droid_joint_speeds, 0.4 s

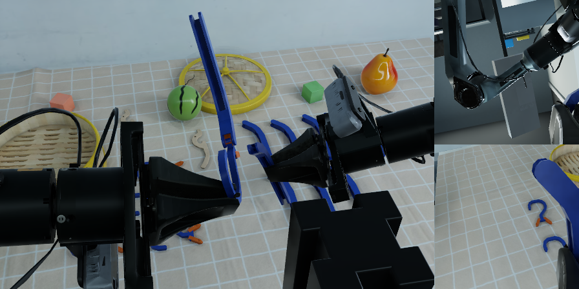R joints 13 78 -47 77 60 -101, 249 -57 229, 17 90 -41, 97 -23 -11, 11. L joints -22 53 -48 -80 67 -80, 115 38 352, 2 -99 -17, 97 -1 23, 7. Camera -111 76 647, 70 -11 -71, -16 -99 0

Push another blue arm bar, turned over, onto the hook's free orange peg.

[0.08, 0.01, 0.00, 0.12, -0.01, -0.16, 1.00, 0.01, 0.09, -0.01, 0.01, 0.02, 0.12, 1.00]
